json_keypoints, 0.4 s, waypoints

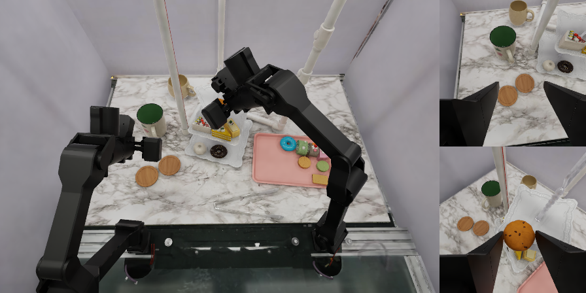R 336 33 317, 47 47 -75, 70 -71 0, 42. L 239 280 256, 60 -6 -79, -11 -99 0, 62. Camera -106 44 850, 49 -1 -87, -1 -100 0
{"right": {"points": [279.5, -23.5, 406.3, 314.3, 54.7, 316.7, 357.8, 10.7, 316.6]}, "left": {"points": [166.6, 288.2, 351.4, 234.7, 239.7, 256.0, 243.6, 321.2, 256.2]}}

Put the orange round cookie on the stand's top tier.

{"right": {"points": [290.6, -12.7, 378.5, 326.9, 64.8, 289.3, 368.2, 23.2, 289.3]}, "left": {"points": [166.5, 288.3, 351.1, 234.7, 239.7, 256.0, 243.6, 321.2, 256.0]}}
